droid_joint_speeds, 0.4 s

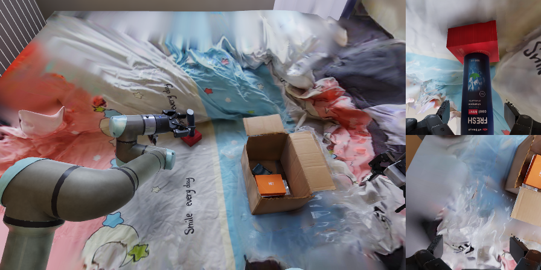R joints 42 -89 95 -96 -91 18, 430 -520 299, 0 0 -100, 91 42 0, 87. L joints 79 -32 75 -189 -134 25, 834 22 115, 46 -79 -41, 86 50 0, 75. Camera 121 -52 916, 63 1 -78, 2 -100 0

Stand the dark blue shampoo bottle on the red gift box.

[0.00, 0.00, 0.00, 0.00, 0.00, 0.00, 0.00, 0.14, -0.36, 0.27, 0.17, -0.11, 0.11, 0.00]
